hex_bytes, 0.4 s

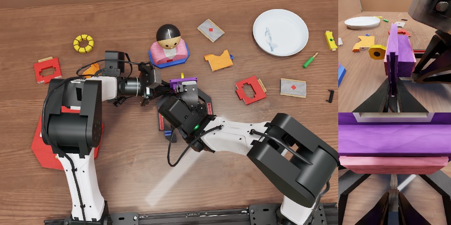R 32 834 314, -7 73 68, 100 1 9, 13. L -12 805 359, 96 26 8, 8 -1 -100, 9. Camera 850, -2 94 33, 100 2 0

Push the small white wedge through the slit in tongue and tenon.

8357FC84B800800800FFF800800800800800800FFF
